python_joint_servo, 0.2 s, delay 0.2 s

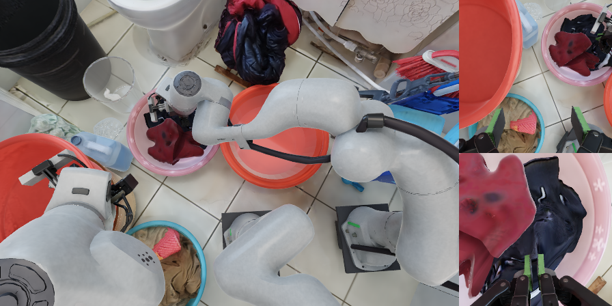R joints 35 61 31 -69 -39 137 -27, 464 458 186, 16 22 -96, 96 18 20, 10. L joints 33 -60 32 -150 22 114 15, 141 561 525, 31 21 -93, 57 -82 0, 88. Camera 102 307 1069, 22 -3 -98, -6 -100 2
right.servo_j([0.604, 1.070, 0.549, -1.206, -0.688, 2.384, -0.465])
right.gripper.move(0.010)
left.servo_j([0.575, -1.049, 0.558, -2.618, 0.379, 1.998, 0.269])
left.gripper.move(0.088)

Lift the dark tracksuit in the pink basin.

right.servo_j([0.567, 0.968, 0.614, -1.175, -0.626, 2.245, -0.534])
right.gripper.move(0.000)
